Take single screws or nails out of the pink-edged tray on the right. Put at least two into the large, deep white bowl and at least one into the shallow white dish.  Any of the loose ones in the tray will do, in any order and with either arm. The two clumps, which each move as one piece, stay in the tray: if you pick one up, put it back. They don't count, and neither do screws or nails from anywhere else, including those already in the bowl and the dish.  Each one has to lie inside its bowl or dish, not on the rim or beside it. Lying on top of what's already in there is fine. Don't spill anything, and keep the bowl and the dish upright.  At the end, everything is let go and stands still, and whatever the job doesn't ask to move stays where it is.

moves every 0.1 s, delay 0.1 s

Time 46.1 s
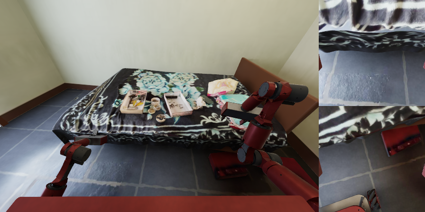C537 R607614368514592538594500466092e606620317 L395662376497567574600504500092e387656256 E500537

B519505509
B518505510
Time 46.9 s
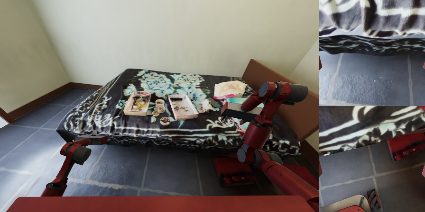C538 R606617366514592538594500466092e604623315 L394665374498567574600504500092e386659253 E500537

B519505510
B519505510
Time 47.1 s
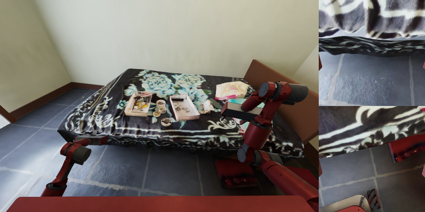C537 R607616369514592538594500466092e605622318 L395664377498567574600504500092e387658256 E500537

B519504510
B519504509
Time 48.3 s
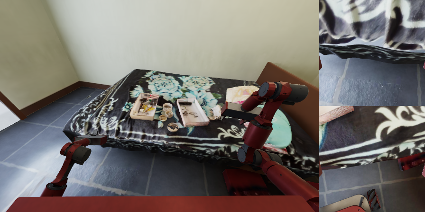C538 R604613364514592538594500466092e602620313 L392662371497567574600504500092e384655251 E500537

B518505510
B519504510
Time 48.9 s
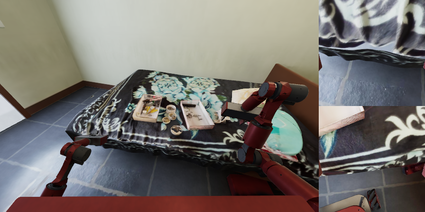C538 R606617368514592538594500467092e605624317 L394666375497567574600504501092e387659254 E500537

B519504510
B519505510
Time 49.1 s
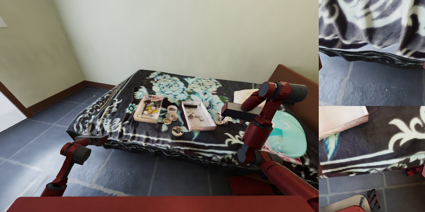C537 R605613368514592538594500466092e603619317 L393661376498567574600504500092e385654256 E500537

B519505510
B519505509
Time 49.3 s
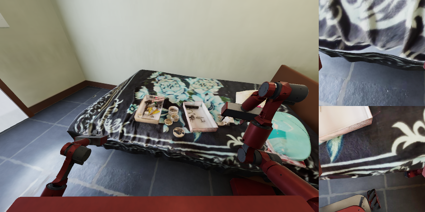C537 R605613368514591538594500466092e603619317 L393661376498567574600504500092e385654256 E500537

B519504509
B519504510
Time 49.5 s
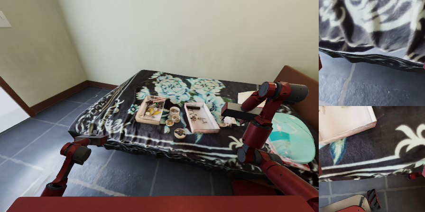C537 R607618367514591538594500467092e605625316 L394667374497567574600504500092e387660253 E500537

B519504510
B519504510
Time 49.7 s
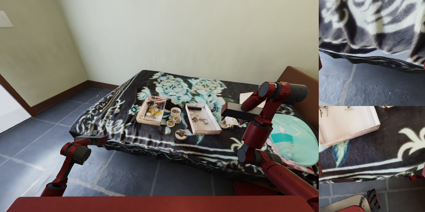C538 R608615371514591538594500467092e607622320 L396664377497567574600504500092e389657257 E500537

B519504510
B519504510
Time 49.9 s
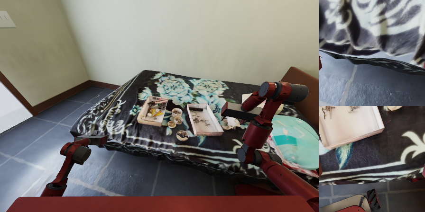C538 R608619368514591538594500466092e606625317 L396667375497567574600504500092e388660255 E500537

B519504510
B519505510
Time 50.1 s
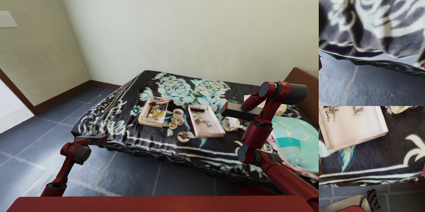C538 R607617365514591538594500466092e605623314 L395665372497567574600504500092e387658252 E500537

B519505510
B519505509
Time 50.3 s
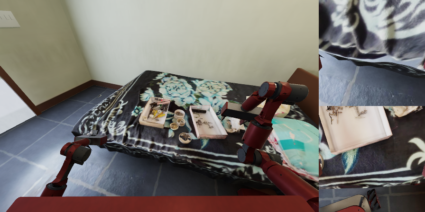C538 R607617365514591538594500466092e605623314 L395665372497567574600504500092e387658252 E500537

B519504509
B519504510
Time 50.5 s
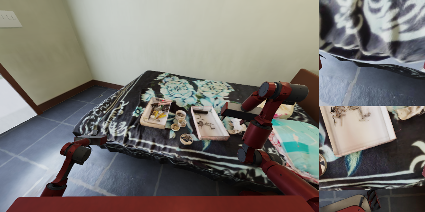C538 R607618366514591538594500466092e605624315 L395667374498567574600504500092e386660254 E500537

B519504510
B519504510
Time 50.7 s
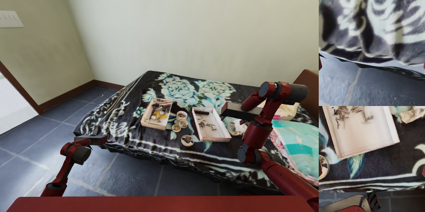C538 R606617366513591538594500467092e605623315 L394665372497567574600504501092e387658252 E500537

B519504510
B518504510
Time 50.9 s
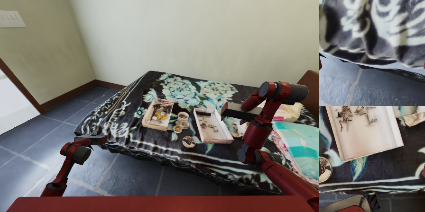C538 R608612367514591538594500465092e606618316 L396660377498567574600504499092e387653256 E500537

B518504510
B518504510
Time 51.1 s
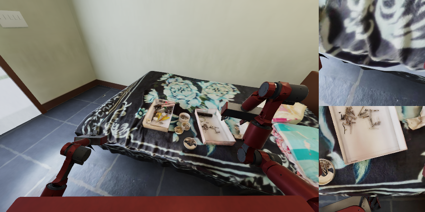C537 R605615365514591538594500466092e603621314 L393663374498567574600504499092e384656254 E500537

B519504510
B519505509
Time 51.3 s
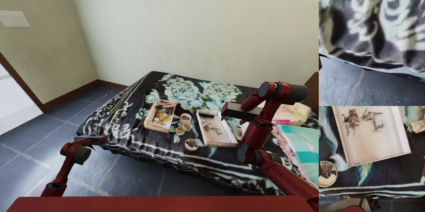C538 R606616365514591538594500465092e603622314 L394664375498567574600504499092e384657255 E500537

B519505510
B519505510
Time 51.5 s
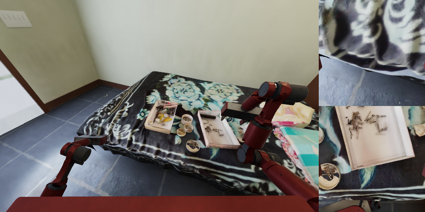C538 R607616366514591538594500466092e605623315 L395665374498567574600504500092e386658254 E500537

B519504509
B519504510
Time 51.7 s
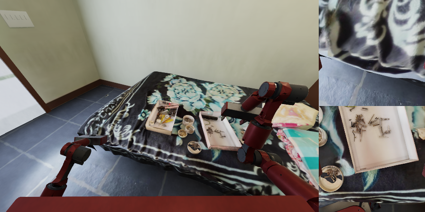C537 R606615365514591538594500465092e603621314 L394663375498567574600504499092e384657255 E500537

B519504510
B519504510
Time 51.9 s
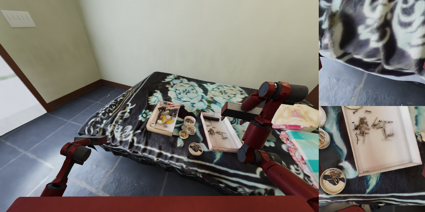C537 R605614367514591538594500467092e604620316 L393662374497567574600504501092e386656254 E500537

B519504510
B519504510
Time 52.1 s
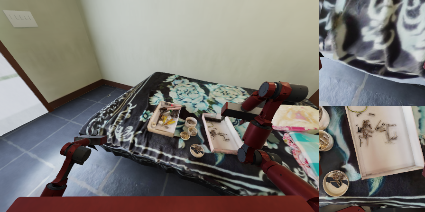C537 R605614367514591538594500467092e604620316 L393662374497567574600504500092e386656254 E500537

B519504509
B519504510
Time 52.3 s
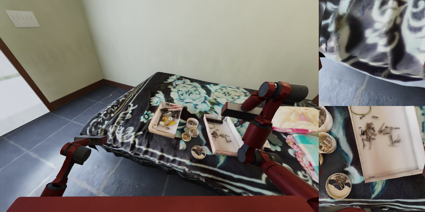C537 R606613366514591538594500466092e603619315 L394661375498567574600504499092e385655255 E500537

B519504510
B519504510
